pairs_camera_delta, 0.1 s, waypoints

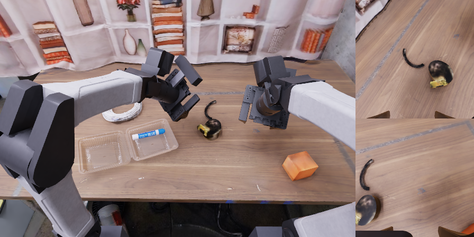R 244 17 679, 19 10 98, 95 22 -21, 74. L 2 -35 727, 56 9 83, 49 76 -42, 73. Camera 638, -2 -68 -73

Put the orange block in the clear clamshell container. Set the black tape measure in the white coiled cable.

R: position x=+65 y=+39 z=-38 rotation rx=-2.4 ry=-7.9 rz=-16.1 grip=+1 | L: position x=+60 y=+6 z=+14 rotation rx=-11.1 ry=-10.9 rz=-11.0 grip=+1
